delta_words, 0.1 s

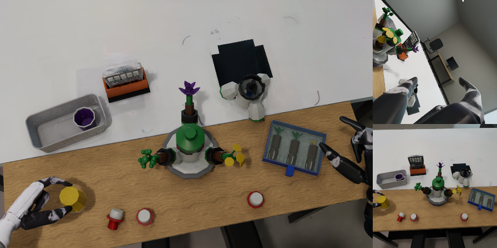R 281 760 258, -83 -2 55, 30 -85 42, 65, tips 1 83 170, 0 161 180, -12 94 122, -29 102 125, -46 105 121. L -252 885 161, 86 51 7, -10 2 99, 40, tips -3 101 159, -3 164 162, 11 110 106, 31 106 108, 49 108 108. Camera 1005, 0 94 35, 100 0 0

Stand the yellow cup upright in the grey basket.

R left 25 up 7 away 5 tipaway 3 ccw 1 tipright 1 open 5t500500500i500500500 L right 14 up 24 away 17 tipaway 2 cw 1 close 40t500499500i500500500r500500500
